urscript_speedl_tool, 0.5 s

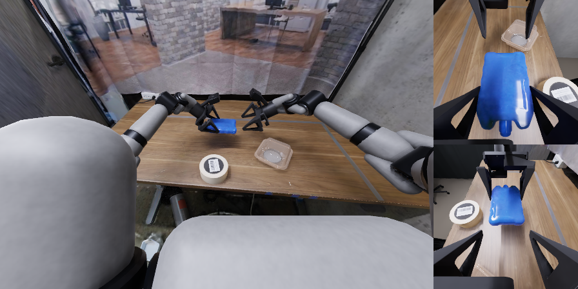R 123 360 493, -82 58 6, 8 0 100, 89. L 3 383 502, 76 65 -5, -6 0 -100, 87. Base. Camera 509, 0 71 70, 100 0 0

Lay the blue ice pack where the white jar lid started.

speedl(in_tool([-0.042, -0.007, 0.048, -0.21, -0.01, 0.18]), a=5) # right
rq_move(1) # right
speedl(in_tool([0.000, 0.000, 0.000, 0.00, 0.00, 0.00]), a=5) # left
rq_move(101) # left
set_base([0.000, 0.000, 0.000])
